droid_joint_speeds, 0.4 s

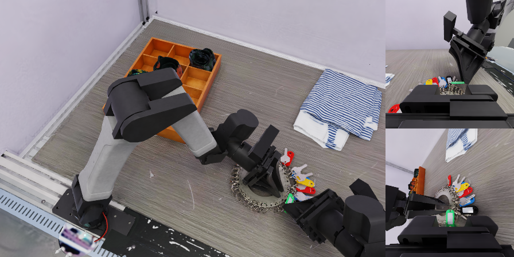R joints 32 49 11 2 -6 55, 187 -122 45, 62 52 -58, -6 -71 -70, 18. L joints -42 120 51 45 57 19, 237 -89 18, -20 -95 -23, -98 19 4, 17. Camera -126 -3 719, 53 22 -82, 40 -92 1

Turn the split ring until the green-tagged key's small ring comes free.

[-0.01, 0.00, -0.01, 0.02, -0.02, 0.00, 1.00, -0.01, 0.00, -0.01, 0.00, -0.02, 0.00, 0.78]
